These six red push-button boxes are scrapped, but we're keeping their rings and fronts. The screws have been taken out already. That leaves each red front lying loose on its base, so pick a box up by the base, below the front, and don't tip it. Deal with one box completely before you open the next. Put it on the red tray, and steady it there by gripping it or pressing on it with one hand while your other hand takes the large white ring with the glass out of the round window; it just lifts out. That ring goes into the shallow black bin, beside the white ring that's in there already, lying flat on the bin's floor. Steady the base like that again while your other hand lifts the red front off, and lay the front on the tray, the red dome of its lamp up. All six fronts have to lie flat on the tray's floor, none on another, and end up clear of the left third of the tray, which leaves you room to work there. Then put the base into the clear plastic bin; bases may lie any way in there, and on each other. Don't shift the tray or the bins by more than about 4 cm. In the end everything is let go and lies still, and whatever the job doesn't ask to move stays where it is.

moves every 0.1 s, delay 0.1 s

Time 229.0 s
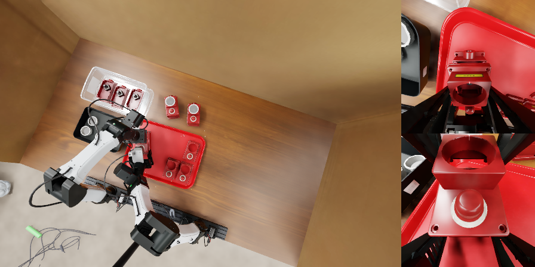C584 R422729252498570572600501502067 L423715266498600494600502504056

L499479523
L498484527
L498492526
L498498521
R500499500501500499528 L498500514
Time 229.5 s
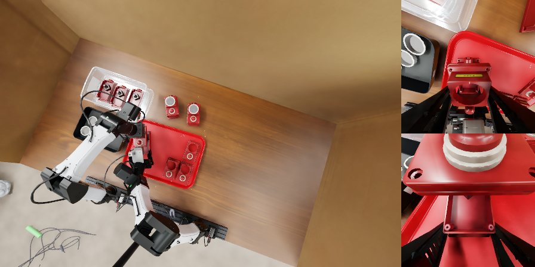C584 R422729252498570572600501502067 L424708273500600496600500504056

R500499500501500499528 L498500509
R500499500501500500523 L498500506
R497493504 L498500506
R498493504 L498500506
R498493504 L498500506
R497493504 L498500506
R498493504 L498500506
R497482502503501501500 L498500506
R497470500504501502500 L498500506
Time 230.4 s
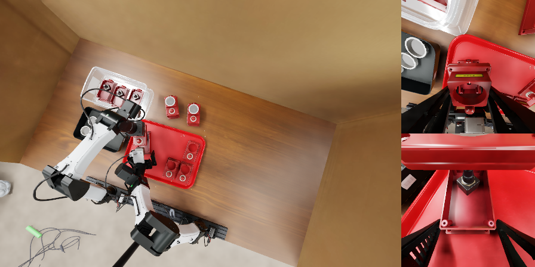C584 R423730250498571570600501503092 L424708275500600496600501503056

R495455497505501503500 L499501505
R489442498507501505500 L499501503
R485433499509501507500
R482444503510500507500
R490446499509501505500
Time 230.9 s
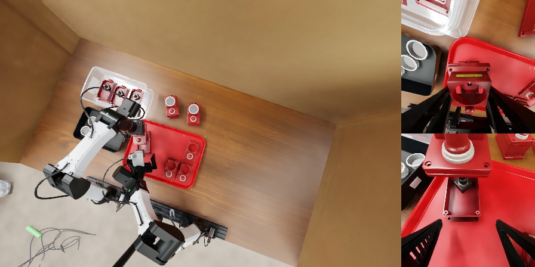C584 R425722246499573568600499502092 L423708276500600496600501502056

R502447492507501503500
R501449495508501503500
R510454498508500504500
R523467498505500502500
R520476499504499501500
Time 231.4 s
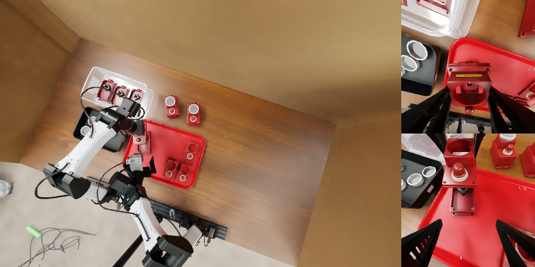C584 R429711242497573569600502503092 L423708276500600495600501502056

R524475507505500501500
R528477510506499501500
R531477512507499501500
R532475516507499501500
R531476520507498500500
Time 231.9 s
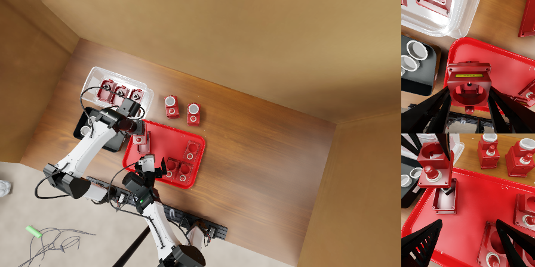C584 R443709242497573569600502501092 L423708276500600495600501502056

R528477520506498500500
R527478522506498499500
R527477525506497500500
R524478524507497500500
R522473525508497500500
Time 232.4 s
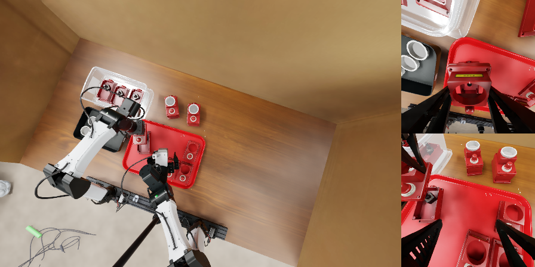C584 R458706249498572569600503499092 L423708276500600495600501502056

R521469527508497500500
R521465530509498500500
R523468533509498499500
R524470536509498499500
R523473536508498499500
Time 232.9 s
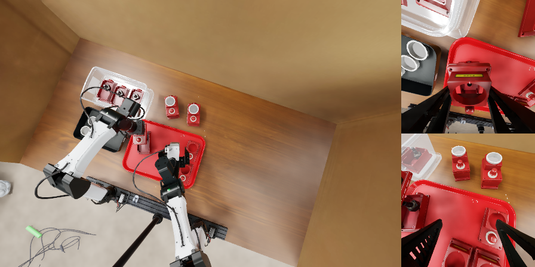C584 R470705256499572569600503498093 L423708276500600495600501502056

R524475536507497498500 L504498499
R526474537507497498500 L507495497
R526471537508497498500 L510493496
R527471537508497498500 L520496493500501500490
R529472537508497498500 L532498490500503500490
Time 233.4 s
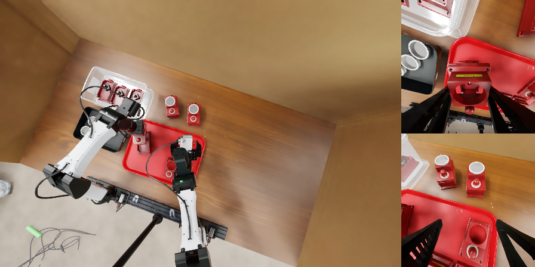C584 R484704265501572570600503496093 L424706276499600495600501502056

R530473536507498498500 L537501488500504500490
R531473536507498498500 L539503487500504500490
R530472536507498497500 L540503487500505500490
R531473536507497497500 L543503486500506500490
R520475529507497497500 L530503489500504500490
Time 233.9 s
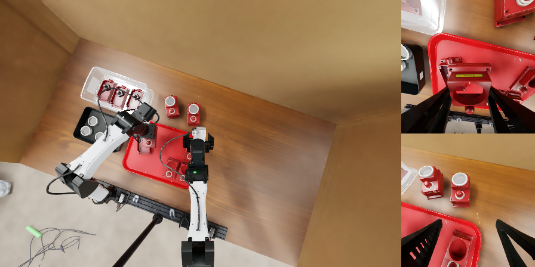C584 R499702274501571571600503495093 L439706272499600496600501492056

R521476528507497497500 L530503489500504500490
R524476530507498497500 L534502488500505500490
R533475535507499497500 L541503487500506500490
R524477528506499496500 L531504487500505500490
R514479523506498496500 L530505487500505500490
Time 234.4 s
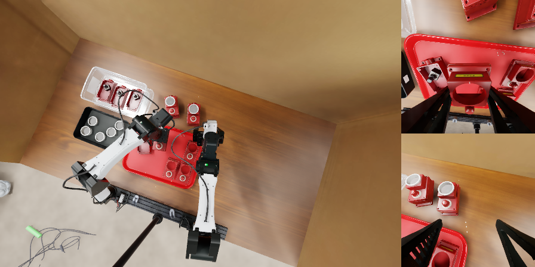C584 R510701281502570571600504494093 L453708267498600496598501481056

R508480521507498496500 L534505488500505500490
R510481522507499496500 L538506488500506500490
R511482522507500496500 L538516485500506500490
R509481523507500496500 L534524487500505500490
R507480523507500496500 L529527490500503500490
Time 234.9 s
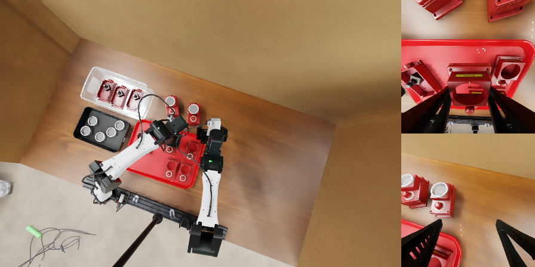C584 R513703283502571571600503495093 L466711263497600496596501472056

R506483519507500496500 L519528493
R505486516506500497500 L509525493
R504489513505500497500 L501522492
R504492511504500497500 L496521490498499502490
R503493510504500497500 L497517491
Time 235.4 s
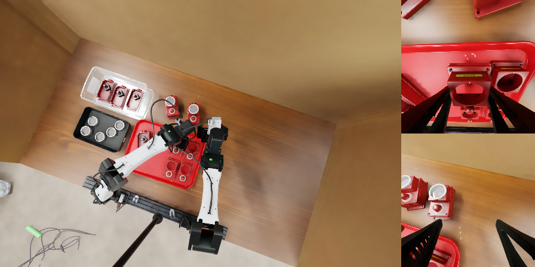C584 R514703284502570571600503494093 L472721262498600497595501469056

R503494509503500497500 L498514491
R503496508503500497500 L497514491
R503496507502500497500 L498510491
R503498507502500497500 L498509492
R503499507502500497500 L500510493
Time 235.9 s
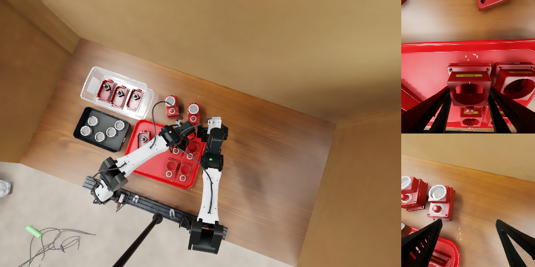C584 R514703285502570572600503494093 L471725262498600496595501469056

R503501507502500497500 L499513492
R503499507503500497500 L499511492
R503497508503500497500 L498510491
R503495508502500497500 L498508492
R503494508502500497500 L498508492
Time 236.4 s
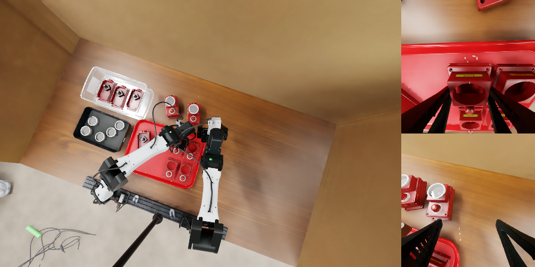C584 R514705285502570572600503494093 L472726262499600497595500469056

R503494508503500497500 L498508492
R503493508503500497500 L498508492
R503493508503500497500 L498508492
R503494508503500497500 L499505493
R503494508503500497500 L501503495
R503494508503500497500 L501501497
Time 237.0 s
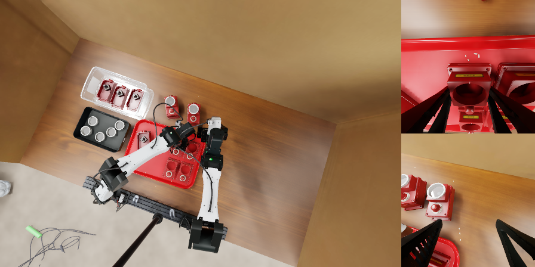C584 R514705285502570572600503494093 L471728261497600496595501469056

R503494508503500497500 L501501498
R503494508503500497500 L501501498
R503495506502500497500 L501501498
R503495505 L501501498
R502493505 L501501498
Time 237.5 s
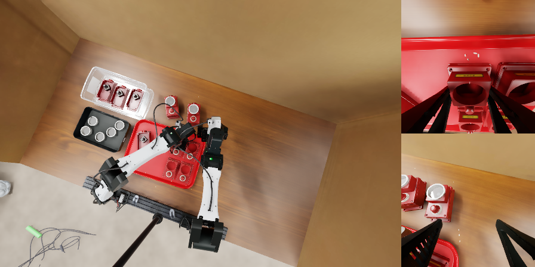C584 R514705285502569572600502495093 L471728260497600496595501470056

R502493505
R502493505
R502493505
R502493505
R502493505
R501493505
R501493505
R501493505
R500493505
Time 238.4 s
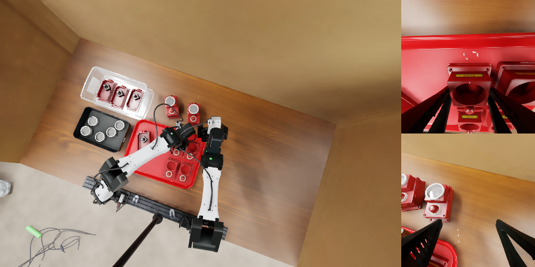C584 R514705285503569572600501495093 L471728260497600495595501470056

R500492504
R500492505
R500492504
R500492504 L500500500500500500519
R500492504 L500500500500500500519
R500492504 L500500500500500500512
R500492504
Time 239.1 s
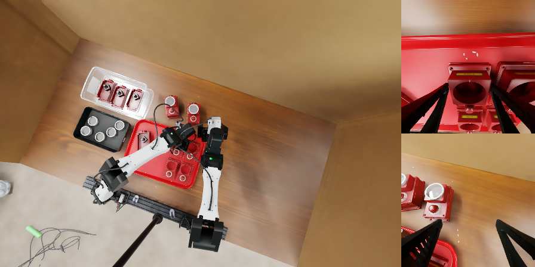C584 R514705285503569572600501495093 L471728260497600495595501470073

R500493504
R499494503
R499496502
R499497501
R499497501 L503486503502500498500
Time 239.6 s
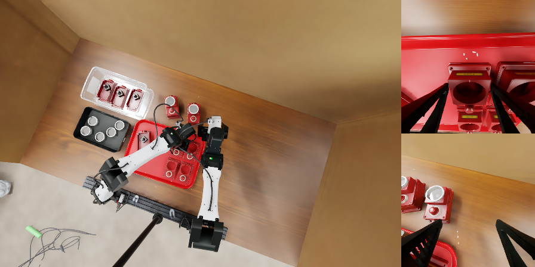C584 R514704286503568573600501495093 L471728260497600495595501470073

R499498501 L507471506504500495500
R499498501 L508468507504500494500
R499498501 L508454507505500494500
R499498501 L506442506505499494500
R499498500 L507444507505500493500
R499499500 L494451511508499494500
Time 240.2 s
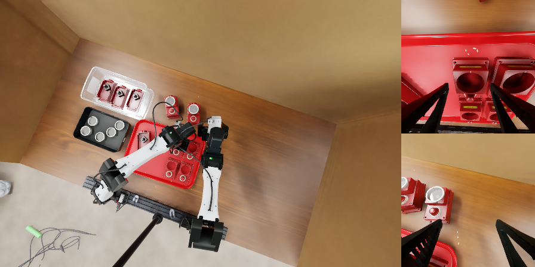C584 R514704287504568573600501495093 L471722260496600495595502470073

L478458513509499497500
L476466510508499498500
L474471512510496498500
L472476511512494498500
R492500501 L470477510514493498520
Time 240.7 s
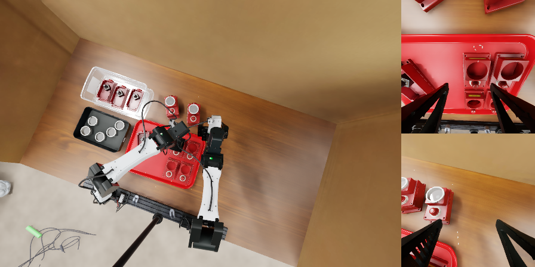C584 R514704287504568573600501495093 L466714260499600499596501472073

R485500503499502500500 L468476511516492498520
R475495508501502500500 L467477512516492498510
R465490514503502500500 L467479511516491499500
R469492512502502501500 L472481511514492499500
R473498509501503502500 L469481511515492499500
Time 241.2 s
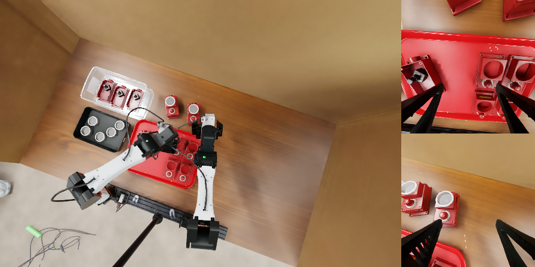C584 R506701290504566575600499496093 L456712260501599513598502479092

R477503506500503502500 L465481511516491498500
R474507504498503502500 L458480511518490498500
R472508504498503501500 L456479512519489498500
R477506504499502502500 L454480512520488499500
R484506503 L452482511520488499500
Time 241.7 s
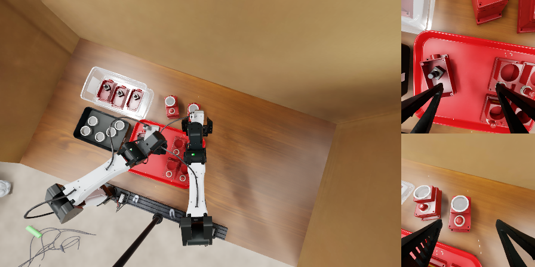C584 R495700293504565576600499496093 L444711261503596529599501489092

R489507502 L453485509519488499500
R489507502499501501500 L456486507518489498500
R490506501 L468487507514491499500
R493507502 L473491506510494500500
R496506502 L477495506509496500500
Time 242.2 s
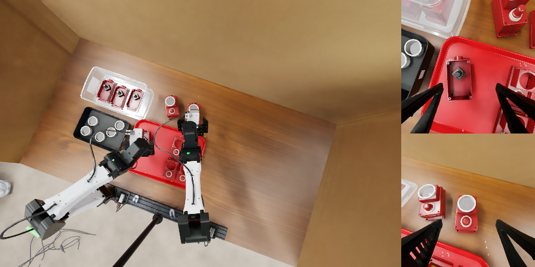C584 R491702293504566575600499496093 L430710262502589545600498500092

R497505502 L480495505507497501500
R497508500 L486495505505498502500
R497511498499501502500 L491495506505499502500
R497514496 L492497506504500502500
R497519494496501501500 L491498505503500503500
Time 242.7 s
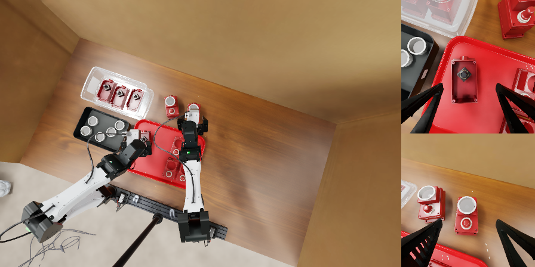C584 R491702295504565576600500495093 L426712262502588547600497503092

R497522492495501501500 L491498505503500503500
R498524490495501501500 L492500505503499504500
R498524489495501501500 L492501505502499504500
R497523489495500501500 L493500505502499504500
R497522489494500501500 L493498505503499503500
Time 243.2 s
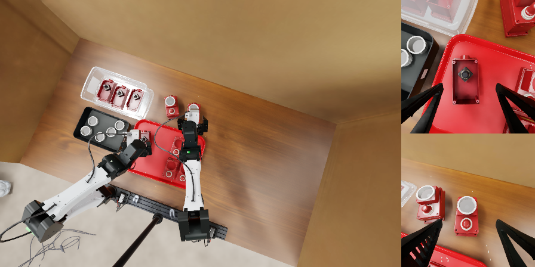C584 R491704295504565576600500495093 L426714261501588547600498502092

R498521490495501501500 L493496505503499503500
R497520490495500501500 L493496505503499503500
R497520490495500501500 L493496505503499503500
R497520490495500501500 L493496505503499503500
R497520490495501501500 L493496505503499503500
R498520490495501501500 L493496505503499503500
R497516492496500501500 L493495505503499502500
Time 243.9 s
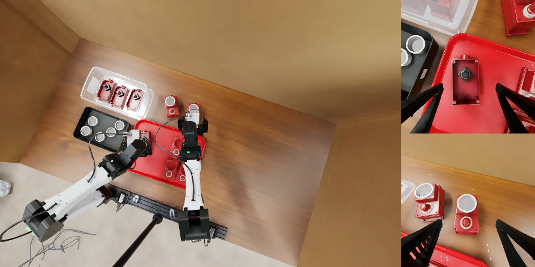C584 R491706294504566575600500495093 L426714262500588547600498502092

R498512493497500501500 L494496505503500502500
R498512493497500501500 L496496504
R498511493497500501500 L497496503
R498511494497500501500 L497496503
R497511494497500501500 L497496502
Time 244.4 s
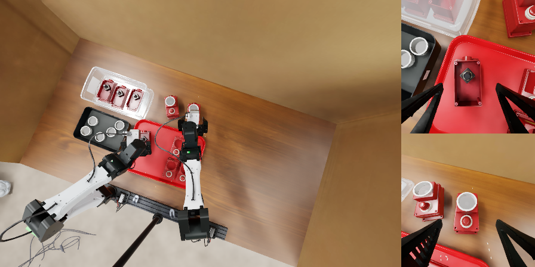C584 R491706294504566575600500495093 L425714262499588548600500503092

R497511494 L497496502
R498511494 L497496502
R498511494 L498496503
R497511494 L498496503
R498511494 L498496502
R498511494 L498496502
R497511494 L499496502
R497511494 L499495502
R498511494 L499496502
R498511494 L499495502
R498511494 L499496502
R497511494 L499500502
R497511494 L499504502
R498510494 L498515502501498500500
R498509495 L497524502500496500500
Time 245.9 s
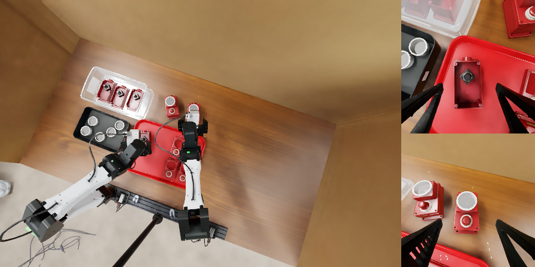C584 R491707293504567575600500495093 L425715263499587549600499502092

R498508495 L496531500499496501500
R497508495 L495533499499496501500
R497507495 L496525500499496500500
R498508495 L496518500499496501500
R498507495 L497509501500497500500
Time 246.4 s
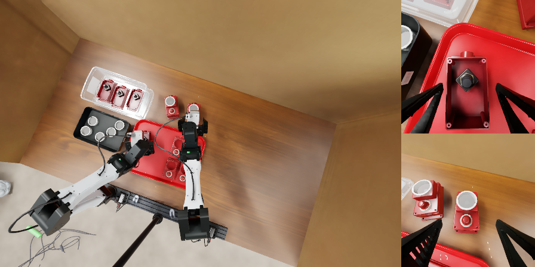C584 R491707293504567574600500495093 L425727263498587549600500504092

R497508495 L497504501
R497507496 L497501500500498500460
R498507496 L498500501500498500460
R498507496 L498500501500498500460
R497507496 L499500501500498500460
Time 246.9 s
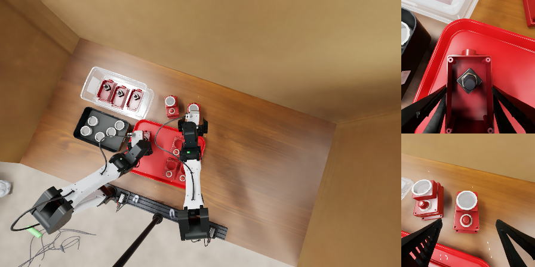C584 R491707293504567574600500495093 L424728263498587549600500505067

R498507496 L499500501500498500460
R498507496 L499500501500498500460
R497507496
R497507496
R498507496
R498507496
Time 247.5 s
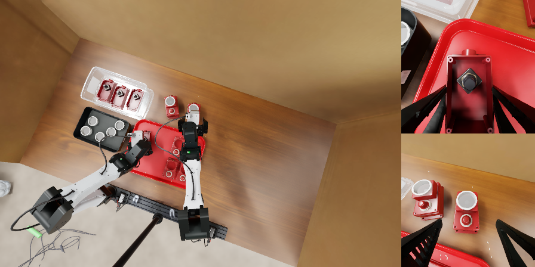C584 R491707293504567574600500495093 L424728263497587549600500505067

R498507496 L503486505502499498490
R497507496 L507473509504499496490
R497507496 L508458509505500495490
R498507496 L509445510506500494490
R498507496 L511451512507500493490
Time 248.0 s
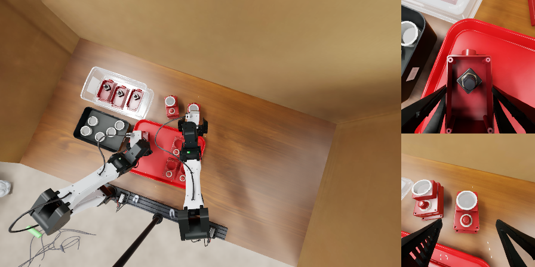C584 R491707293504567574600500495093 L423724262494588546600503507067

R498507496 L511451511507500493490
R498507496 L506451506505500495490
R498507496 L506451506506501495490
R498505497 L510444509507502493490
R498502498 L508443507505503493490
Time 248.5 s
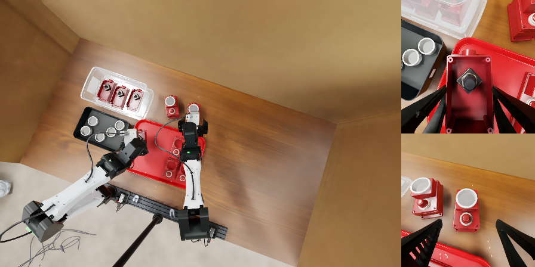C584 R491709292504568574600500494093 L423710263495588547600501508067

L509447507504504493490
R497508497499500500490 L502449515505505494490
R496516495498501500490 L495453521505507496490
R496519495498501500494 L492458522505507497490
R497518497 L491469527505510498490
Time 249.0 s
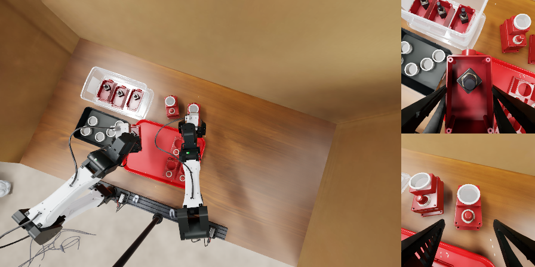C584 R489712291503569572600501495084 L420696267496587549600500509067

R500515499 L489479531504512500490
R502512500 L491486530504512501490
R502512500 L491487532504513502490
R502513500 L489486533504514502490
R501512500 L488484534505513502490
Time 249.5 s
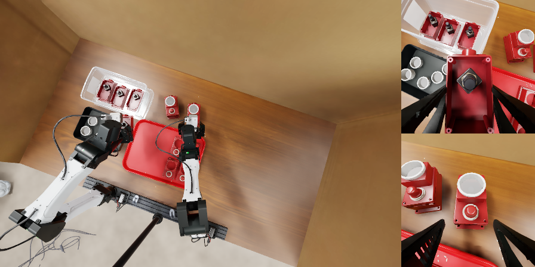C584 R488719290503570572600501495084 L412692279495586551600503504067

R501510500 L488482535506514502490
R502507500 L488483536506515502490
R502504501 L485482538506515502490
R503504501 L485482538506515502490
R503504501 L486482539506515503490
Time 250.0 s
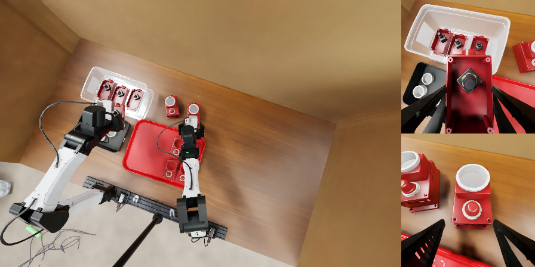C584 R488723290503570571600501495084 L401691292494584554600509497067

R503505501 L486481540506515503490
R503503501 L494482529506513501490
R503503501 L494482529506513501490
R503503501 L491481533507513501490
R503504501 L485480540507513502490
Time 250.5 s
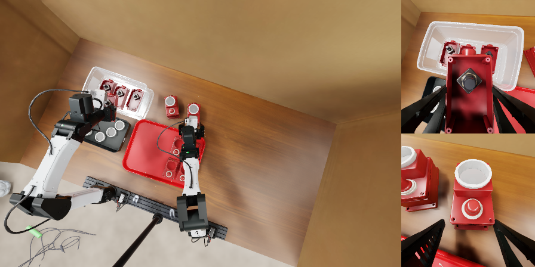C584 R488725290503570571600501495084 L392690304495583555598514489067

R503504500 L492482529506512501490
R503503500 L493482529507513501490
R503503501 L492480533507513502490
R503503502 L486479540508513502490
R502504502 L483481541507513503490
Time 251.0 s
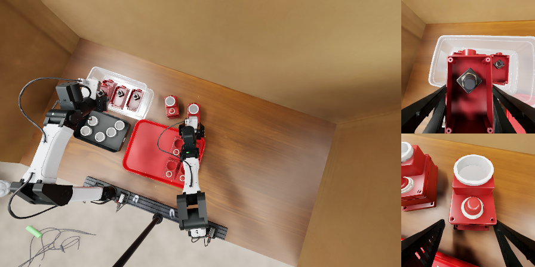C584 R488727290503570571600502495084 L383688315495581558597518483067

R503504503501501498500 L483482539507514503490
R502502503 L489483531506513502490
R502502503 L489487531506514502490
R502501504502501499500 L489491534507514503490
R502501504 L491492532507513502490
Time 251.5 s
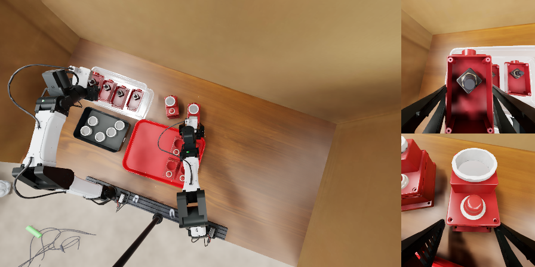C584 R488729290503570572600501495084 L373688328496579561594524476067

R504501503 L495505524505511501490
R505502503 L500514518505509500490
R506502503 L502522514504508500490
R506501503 L504521507501507499490
R506499503 L506527501499506498490
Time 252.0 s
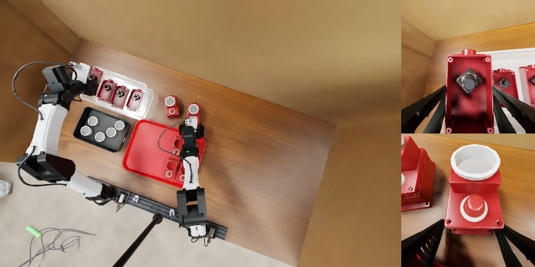C584 R488730291503569572600501495084 L367695336496577563592528472067

R505497503 L507524501501506498490
R505497503 L507521500501506498490
R505497503 L507518500500505498490
R505497503 L507515501501505498490
R505497503 L507511501501505498490
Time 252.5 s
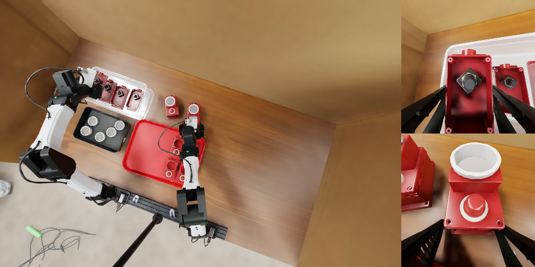C584 R488730291503569572600501495084 L367705336496578562592527471067

R504497503 L507507501501505498490
R503498502 L506506502502505498490
R503498502 L505505503502505499490
R503498502 L505508501501504499490
R503498502 L504508501501504499490
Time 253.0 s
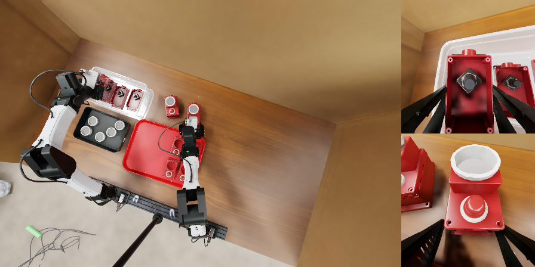C584 R488730291503569572600501495084 L367709336496578562592527471067

R503498502 L504507501501504500490
R504498502 L504504502501504500490
R503498502 L504501502502504500490
R503498502 L504499502502504500490
R503498502 L504498502502504500490
